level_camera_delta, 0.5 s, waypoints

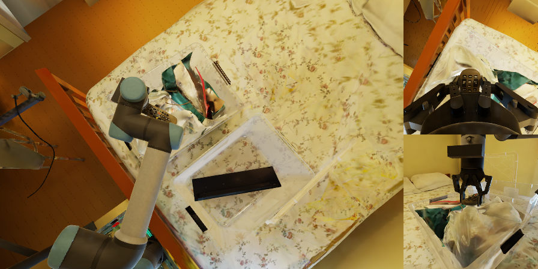R -250 962 250, -17 98 8, 40 0 92, 49. Camera 1301, 0 99 13, 100 0 0

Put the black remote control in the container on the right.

R654496405498462492460
